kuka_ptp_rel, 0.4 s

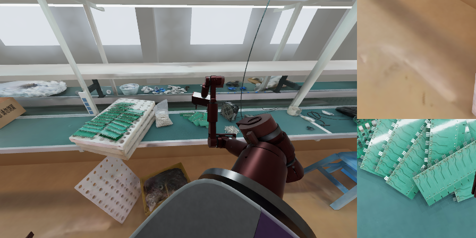R joints 135 -57 -59 -95 -8 122 17, 447 -759 167, 25 -37 -89, -91 -41 -8, 79. L joints 75 90 -78 -83 9 47 -16, 627 393 -115, 78 -1 -63, 0 -100 2, 92. Base. Head -46 34. Camera 33 -43 646, 55 -59 -58, -73 -68 0

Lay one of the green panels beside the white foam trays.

R: PTP_REL {A1 -1.48, A2 -3.68, A3 9.77, A4 0.73, A5 -3.80, A6 -0.67, A7 13.55}
R: GRIP(78.5)
